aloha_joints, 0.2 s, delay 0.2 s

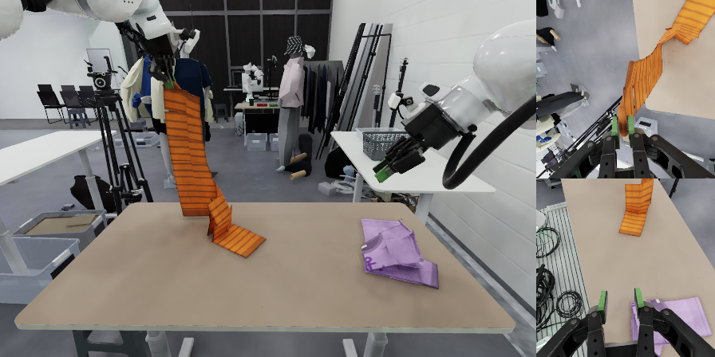R joints 38 -43 -31 -139 18 118 -69, 412 -284 327, 15 63 -76, 97 -26 -2, 37. L joints -14 4 -1 -75 10 111 81, 669 272 516, 55 0 -83, -83 11 -55, 12. Camera -158 -32 563, 92 2 -40, 1 -100 -1
[-0.243, 0.064, -0.010, -1.303, 0.173, 1.945, 1.412, 0.14, 0.662, -0.752, -0.540, -2.426, 0.310, 2.055, -1.196, 0.45]

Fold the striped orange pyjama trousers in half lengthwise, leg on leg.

[-0.242, -0.202, -0.009, -1.797, 0.128, 2.126, 1.366, 0.00, 0.662, -0.752, -0.540, -2.426, 0.310, 2.055, -1.196, 0.44]
